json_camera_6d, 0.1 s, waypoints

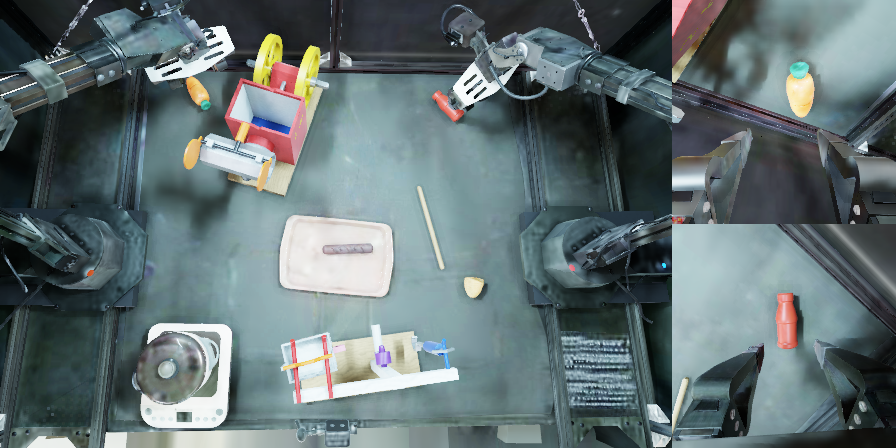R 258 -261 862, -21 2 98, 76 -63 17, 52. L -264 -290 808, -19 -14 97, -90 42 -12, 53. Camera 850, 4 -22 -97
{"right": {"position": [0.258, -0.261, 0.862], "rotation": [-0.617, -0.779, -0.114, 0.760, -0.627, 0.173], "gripper": 0.052}, "left": {"position": [-0.264, -0.290, 0.808], "rotation": [0.387, 0.898, 0.209, -0.902, 0.416, -0.116], "gripper": 0.053}}

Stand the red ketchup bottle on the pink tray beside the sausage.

{"right": {"position": [0.258, -0.261, 0.861], "rotation": [-0.611, -0.784, -0.107, 0.765, -0.620, 0.174], "gripper": 0.052}, "left": {"position": [-0.272, -0.283, 0.828], "rotation": [0.415, 0.886, 0.209, -0.881, 0.448, -0.152], "gripper": 0.055}}
